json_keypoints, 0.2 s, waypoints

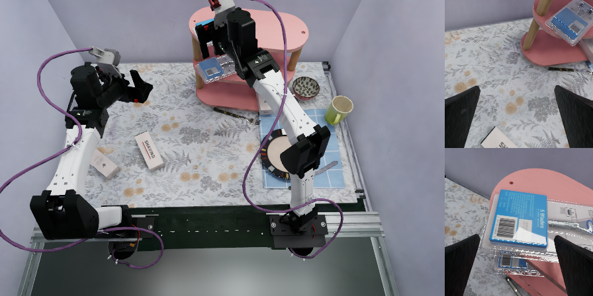R 506 -10 387, 87 45 -19, 47 -88 10, 90. L 397 235 290, 87 -42 -26, -37 -90 21, 91. Camera -186 -13 970, 46 -3 -89, -2 -100 2
{"right": {"points": [401.0, -63.7, 410.0, 480.0, 38.3, 381.9, 531.8, -58.4, 392.8]}, "left": {"points": [292.9, 285.9, 321.3, 376.3, 185.2, 301.4, 417.8, 285.7, 277.9]}}

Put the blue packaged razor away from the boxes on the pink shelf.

{"right": {"points": [370.8, -80.5, 433.3, 451.7, 22.8, 417.3, 502.8, -75.2, 428.7]}, "left": {"points": [293.0, 285.7, 321.6, 376.6, 185.2, 301.7, 417.9, 285.7, 278.2]}}
